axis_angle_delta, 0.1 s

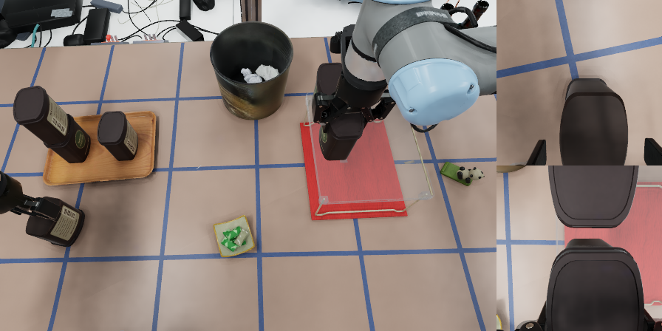R 524 -176 246, -1 0 -100, 2 -100 0, 71. L 393 493 123, -1 1 -100, 20 98 1, 87. Camera 183 1 804, 42 3 -91, -1 -100 -4

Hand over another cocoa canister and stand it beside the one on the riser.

right position: 0.9 0.0 -0.8; rotation: 0.01 -0.10 -0.99 0.4; gripper: 3.0
left position: 0.0 0.0 -2.2; rotation: -0.97 -0.14 -0.17 0.4; gripper: 8.7
